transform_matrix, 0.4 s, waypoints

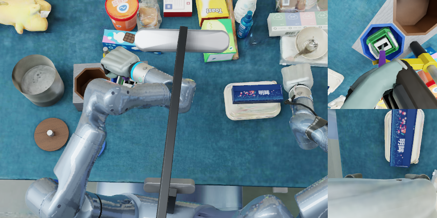R 412 -347 183, -21 -3 -98, 97 14 -21, 88, tips -20 82 137, -27 156 136, -31 81 85, -49 78 81, -63 79 64. L 433 161 185, 20 -19 -96, 64 77 -2, 11, tips 14 102 111, 35 117 132, 29 80 71, 47 78 67, 63 84 55. Camera -44 -4 1356, 30 3 -95, 10 -99 0
right matrix: -0.145 0.967 -0.208 0.412 0.989 0.142 -0.029 -0.347 0.001 -0.210 -0.978 0.183; gripper: 0.088; thumb: -0.020 0.082 0.137; index: -0.027 0.156 0.136; middle: -0.031 0.081 0.085; ring: -0.049 0.078 0.081; little: -0.063 0.079 0.064
left matrix: -0.744 0.638 0.201 0.433 0.609 0.770 -0.190 0.161 -0.276 -0.019 -0.961 0.185; gripper: 0.011; thumb: 0.014 0.102 0.111; index: 0.035 0.117 0.132; middle: 0.029 0.080 0.071; ring: 0.047 0.078 0.067; little: 0.063 0.084 0.055

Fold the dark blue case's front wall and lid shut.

right matrix: -0.153 0.967 -0.205 0.413 0.988 0.149 -0.031 -0.347 0.000 -0.208 -0.978 0.185; gripper: 0.095; thumb: -0.020 0.083 0.136; index: -0.028 0.155 0.137
left matrix: -0.741 0.641 0.200 0.433 0.610 0.767 -0.196 0.160 -0.279 -0.024 -0.960 0.182; gripper: 0.028; thumb: 0.015 0.100 0.115; index: 0.035 0.121 0.134
